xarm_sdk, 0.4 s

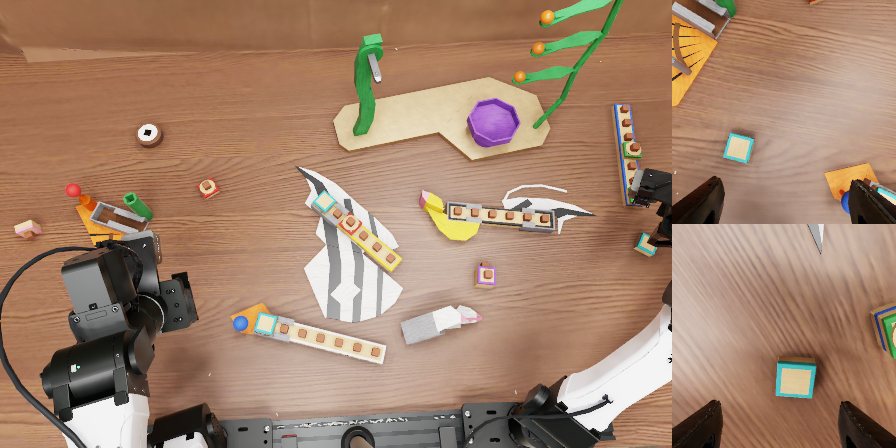R 297 -513 94, 1 8 -100, 86 -51 -3, 57. L 215 285 182, 51 4 -86, 14 -99 4, 61. Camera 44 46 888, 34 -2 -94, -6 -100 0
right.set_servo_cartesian([296.8, -513.1, 94.0, -178.3, -4.4, 59.5])
right.set_gripper_position(514)
left.set_servo_cartesian([215.5, 285.1, 182.3, 177.6, -30.4, 9.0])
left.set_gripper_position(556)

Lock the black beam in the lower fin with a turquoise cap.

right.set_servo_cartesian([294.3, -536.4, 75.5, -179.5, 0.0, 55.8])
right.set_gripper_position(506)
left.set_gripper_position(545)
